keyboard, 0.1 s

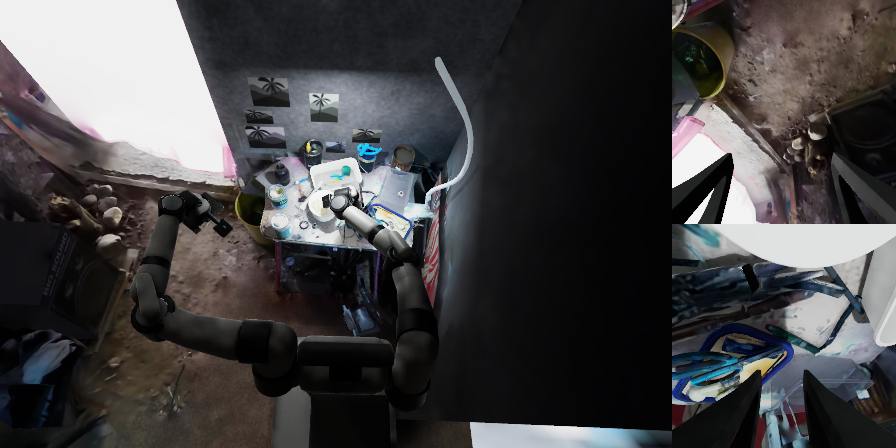R 110 1203 707, 34 90 25, -12 -23 97, 30. L -393 1063 553, -17 98 12, -59 -1 -81, 70. Camera 1292, 2 89 46, 100 -2 0

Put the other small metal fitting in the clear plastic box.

R> a8 r1 s4 q1 l1 x1 L> x1
